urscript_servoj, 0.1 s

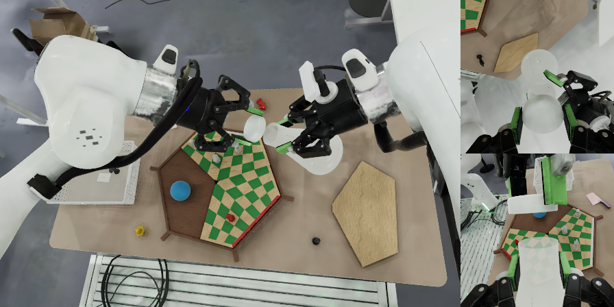R joints -43 3 45 -105 55 90 -100, 525 -185 318, -18 84 -51, 98 12 -14, 47. L joints -32 13 -5 -84 -42 122 -71, 525 -131 372, 0 -73 -68, 78 -42 46, 52. Camera 296 -200 853, 33 21 -92, 8 -98 -19
servoj([-0.7550, 0.0460, 0.7869, -1.8261, 0.9623, 1.5793, -1.7386]) # right
rq_move(108) # right
servoj([-0.5606, 0.2296, -0.0858, -1.4591, -0.7287, 2.1284, -1.2351]) # left
rq_move(94) # left

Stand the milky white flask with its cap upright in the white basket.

servoj([-0.7539, 0.0445, 0.7874, -1.8226, 0.9667, 1.5774, -1.7421]) # right
rq_move(230) # right
rq_move(217) # left
